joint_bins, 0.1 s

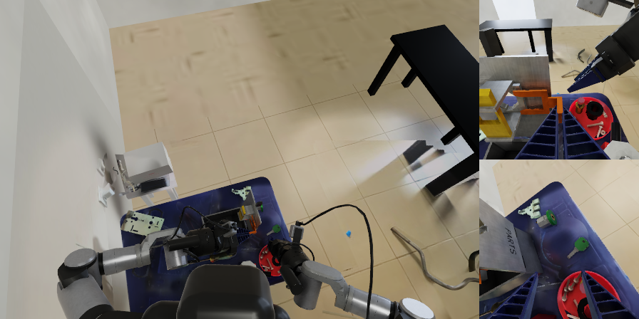R joints -14 -72 50 -141 -4 56 8, 326 -194 145, 67 19 -71, -11 -93 -35, 57. L joints -44 50 -69 -112 44 9 85, 330 -89 196, 27 -90 -34, -96 -29 0, 7. Camera 73 -40 1272, 46 0 -89, 1 -100 1

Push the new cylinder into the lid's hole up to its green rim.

121 127 123 136 108 121 132 142 128 128 128 128 128 128 128 0
